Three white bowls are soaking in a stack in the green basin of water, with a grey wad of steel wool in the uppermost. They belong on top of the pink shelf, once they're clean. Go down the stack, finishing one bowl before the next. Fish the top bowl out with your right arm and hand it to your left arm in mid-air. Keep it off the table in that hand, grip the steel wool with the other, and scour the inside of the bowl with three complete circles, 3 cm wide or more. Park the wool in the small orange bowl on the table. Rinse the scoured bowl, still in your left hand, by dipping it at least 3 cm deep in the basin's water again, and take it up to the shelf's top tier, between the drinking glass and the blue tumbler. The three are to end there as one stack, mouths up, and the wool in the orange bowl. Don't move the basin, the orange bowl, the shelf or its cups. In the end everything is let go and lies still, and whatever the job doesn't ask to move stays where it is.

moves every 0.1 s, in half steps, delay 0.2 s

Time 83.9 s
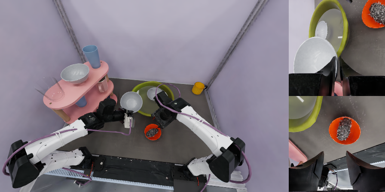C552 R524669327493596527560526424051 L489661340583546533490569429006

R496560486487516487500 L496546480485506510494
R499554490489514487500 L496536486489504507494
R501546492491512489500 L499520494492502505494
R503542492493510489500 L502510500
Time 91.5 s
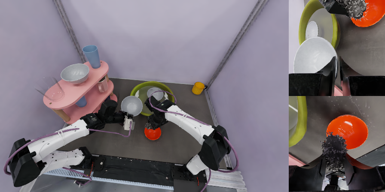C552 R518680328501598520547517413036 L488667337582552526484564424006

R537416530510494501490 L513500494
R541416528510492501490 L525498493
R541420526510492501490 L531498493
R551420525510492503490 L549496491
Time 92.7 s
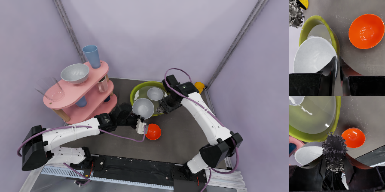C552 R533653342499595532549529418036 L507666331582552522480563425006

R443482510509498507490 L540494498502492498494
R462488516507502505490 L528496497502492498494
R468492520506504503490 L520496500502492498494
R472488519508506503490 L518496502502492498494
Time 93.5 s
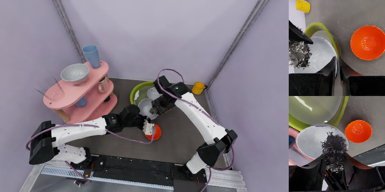C552 R523653340496594534553531421036 L515665330582551524482564425006

R470488521509504505490 L516498498
R476486521509504505490 L510502499
R484484520509504505490 L506502501
R486484522511502505490
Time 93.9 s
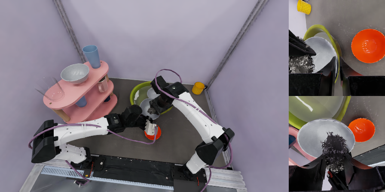C552 R520653340496594534552531421036 L517665329582551524482564426006

R486484520509502505490
R486484520509502505490
R486484518509502505490
R488488515509502505490
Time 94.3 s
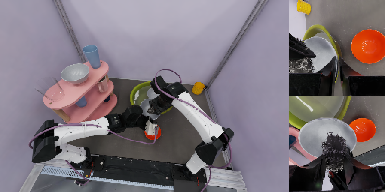C552 R520653341496594534552531420036 L518665329582551524482564425006

R491492511506502503490
R497496506
R498498504
hold
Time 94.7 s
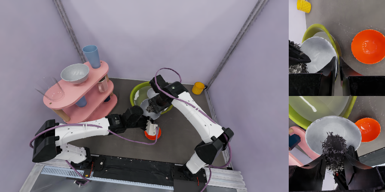C552 R518651342495593538551535421036 L518665330582552526483564425006

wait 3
R497514508
R494528519504500500490
R491542527506500499490
R491556531508500499490
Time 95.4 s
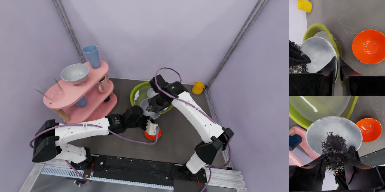C552 R518651343494592539550536421036 L518665330582551527484565425006

R491560531508500499490
R490558533510498499490
R490552535510498501490
R490554535510498499490
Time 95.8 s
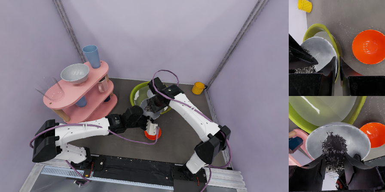C552 R516658347494591542549539422036 L518665330582551527484565425006

R510536537517502488490
R528520539522506478490
R551508521512512466490
R569506505501516458490
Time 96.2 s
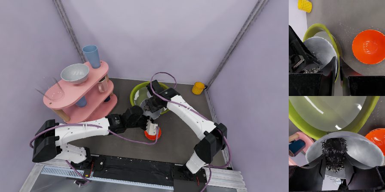C552 R514663352495588547549543424036 L518665330582551527484565425006

R567518483482514460490 L498504498
R565530465466514464490 L496504498
R547540451455508479490 L496506496
R529546436449502492490 L496506496
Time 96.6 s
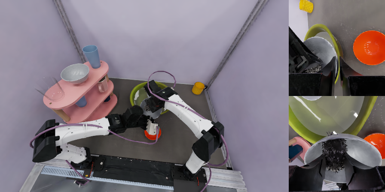C552 R516663352505588547552538423036 L518664330582550527485565426006

R503534435453494509490 L496504498
R479520436457486527490
R460498450472484537490
R446484466487482546490
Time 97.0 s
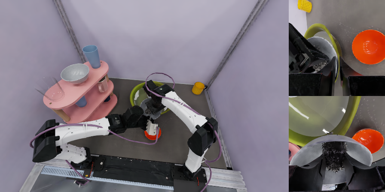C552 R517667347507595531552523418036 L518665330582551527484565425006

R449476490507484546490
R455470511523490544490
R472468535538496532490 L500496502
R482468554549500521490 L502494502
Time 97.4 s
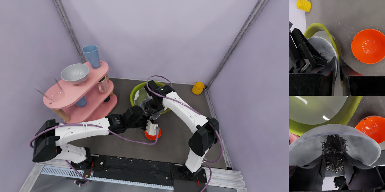C552 R511668345490596526551528419036 L518666330581552527483564425006

R507476560548504501490 L502494502
R531482563549510485490 L502494502
R554482548537512468490 L502494502
R570482535527518457490 L504494500
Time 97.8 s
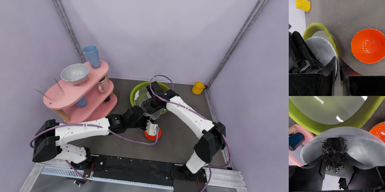C552 R510666351484589543548545424036 L517666330581552527483564425006

R578486512511520453490 L506494495
R588488494495522450490 L504496496
R580508473475520456490 L501502494
R569532452460516464490 L495510492496502504494
